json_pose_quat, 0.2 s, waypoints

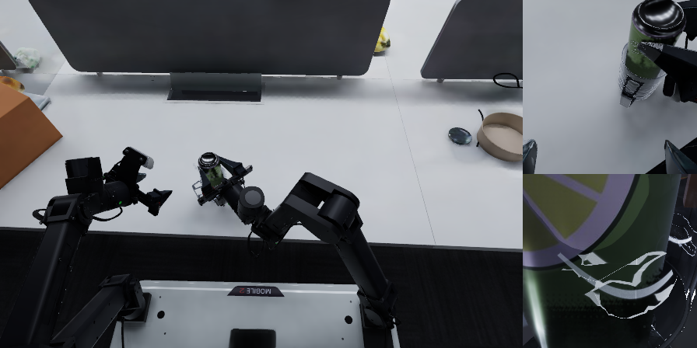R 342 127 152, 75 65 12, -65 76 1, 58. L 257 251 182, 64 -41 -65, -52 -85 1, 88. Camera -139 -45 833, 55 4 -83, 3 -100 -3
{"right": {"position": [0.342, 0.127, 0.152], "rotation": [0.701, -0.228, 0.622, 0.265], "gripper": 0.058}, "left": {"position": [0.257, 0.251, 0.182], "rotation": [0.120, 0.875, -0.245, 0.401], "gripper": 0.088}}

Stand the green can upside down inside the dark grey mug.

{"right": {"position": [0.343, 0.125, 0.139], "rotation": [0.699, -0.231, 0.623, 0.266], "gripper": 0.046}, "left": {"position": [0.258, 0.251, 0.182]}}
